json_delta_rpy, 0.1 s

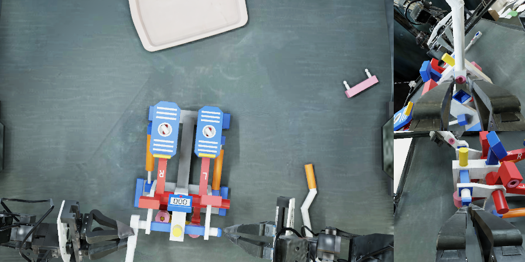R -151 -65 96, 9 94 -34, 99 -10 -2, 0. L -153 112 111, -11 -99 -3, -69 10 -71, 15. Camera 3 6 871, 3 -2 -100, 0 -100 2

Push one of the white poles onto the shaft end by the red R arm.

{"left": {"position": {"x": -0.2, "y": -2.3, "z": -0.2}, "grip": 0.00}}
